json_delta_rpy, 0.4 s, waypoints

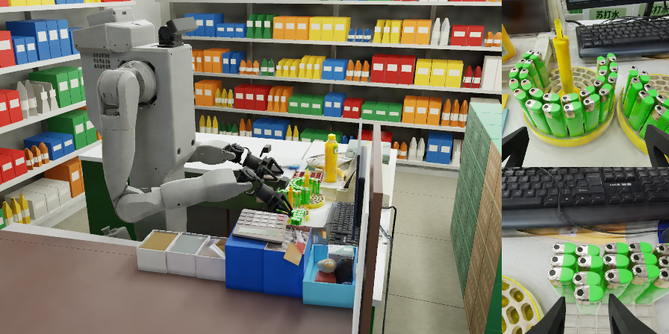R 568 -12 75, 84 3 -54, 4 -100 0, 33. L 445 238 119, 93 -1 -36, -2 -100 -2, 89. Camera 1004 -1660 877, -32 88 -34, 94 34 0

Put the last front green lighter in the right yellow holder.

{"right": {"position": {"x": 5.0, "y": -0.5, "z": 0.8}, "rotation": {"roll": -0.1, "pitch": -0.5, "yaw": 0.0}, "grip": 0.13}}
